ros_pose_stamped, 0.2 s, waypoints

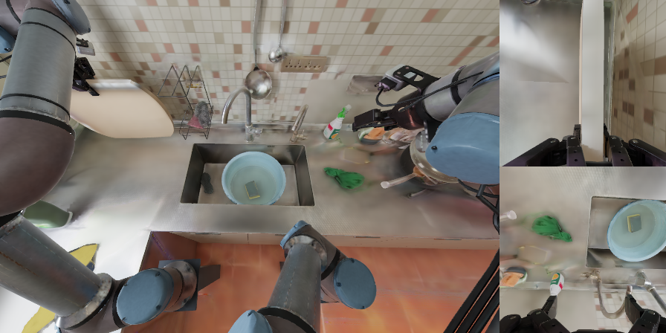R 376 -347 615, 47 2 -88, 1 100 2, 88. L 672 578 548, 10 0 -99, 99 -3 10, 28. Camera 67 2 966, 49 -2 -87, -4 -100 0
right_pose: {position: {x: 0.3763, y: -0.3469, z: 0.6146}, orientation: {x: 0.009, y: 0.971, z: 0.010, w: 0.241}}
right_gripper: {position: 0.0875}
left_pose: {position: {x: 0.6721, y: 0.5781, z: 0.5481}, orientation: {x: 0.716, y: 0.697, z: 0.036, w: 0.037}}
left_gripper: {position: 0.0277}

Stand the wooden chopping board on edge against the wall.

right_gripper: {position: 0.0876}
left_pose: {position: {x: 0.6772, y: 0.5804, z: 0.5453}, orientation: {x: 0.730, y: 0.681, z: 0.036, w: 0.040}}
left_gripper: {position: 0.0002}
